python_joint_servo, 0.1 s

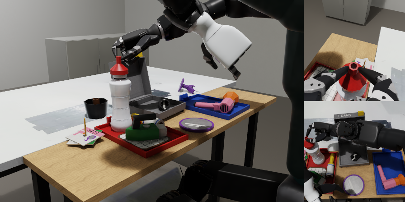R joints -97 -10 98 32 71 3 2, 482 222 225, -24 81 -53, 94 32 6, 13, tips 20 75 203, 16 111 201, 3 69 135, -20 76 137, -43 84 138. L joints -115 49 -123 -34 112 5 45, 229 60 198, 24 -63 -74, -95 1 -32, 59, tips 5 75 186, 9 154 181, 20 97 133, 42 104 129, 65 111 125. Camera -164 746 349, 67 -68 -29, -72 -70 0
right.servo_j([-1.696, -0.175, 1.707, 0.561, 1.237, 0.050, 0.028])
right.gripper.move(0.013)
right.move_thumb(0.020, 0.075, 0.203)
right.move_index(0.016, 0.111, 0.201)
right.move_middle(0.003, 0.069, 0.135)
right.move_ring(-0.020, 0.076, 0.137)
right.move_little(-0.043, 0.084, 0.138)
left.servo_j([-2.014, 0.862, -2.149, -0.599, 1.948, 0.081, 0.787])
left.gripper.move(0.059)
left.move_thumb(0.005, 0.075, 0.186)
left.move_index(0.009, 0.154, 0.181)
left.move_middle(0.020, 0.097, 0.133)
left.move_ring(0.042, 0.104, 0.129)
left.move_little(0.065, 0.111, 0.125)

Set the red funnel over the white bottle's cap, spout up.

right.servo_j([-1.693, -0.174, 1.708, 0.556, 1.235, 0.054, 0.019])
right.gripper.move(0.000)
left.gripper.move(0.062)
left.move_thumb(0.005, 0.076, 0.186)
